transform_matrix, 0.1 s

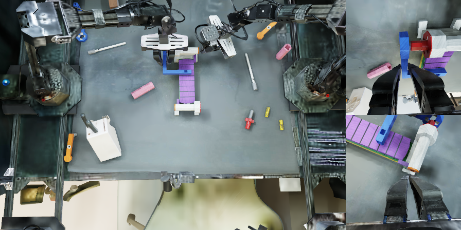R 124 -78 63, -19 59 -78, 91 40 7, 0. L 77 60 71, -26 0 -97, -1 -100 1, 11. Camera -291 28 1039, 18 1 -98, -1 -100 -1
right matrix: -0.354 0.915 -0.194 0.124 0.702 0.397 0.591 -0.078 0.618 0.073 -0.783 0.063; gripper: 0.000
left matrix: 0.965 -0.012 -0.261 0.077 -0.013 -1.000 -0.002 0.060 -0.261 0.006 -0.965 0.071; gripper: 0.011

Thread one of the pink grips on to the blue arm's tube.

left matrix: 0.966 -0.012 -0.260 0.077 -0.013 -1.000 -0.003 0.058 -0.260 0.007 -0.966 0.072; gripper: 0.000
